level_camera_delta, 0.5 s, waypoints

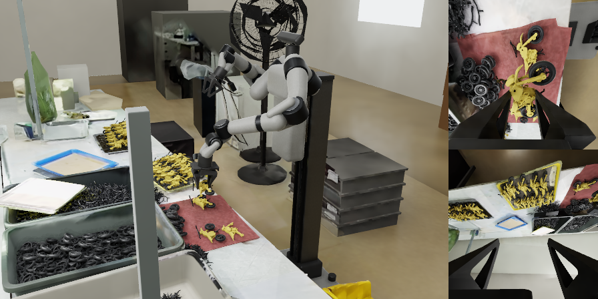R -81 465 2058, -56 81 -19, 30 -1 -95, 89. L -84 736 1596, -9 100 3, 95 8 31, 43. Camera 849, 0 34 94, 100 0 0

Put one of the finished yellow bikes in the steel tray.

R501501498 L393478677504486507457
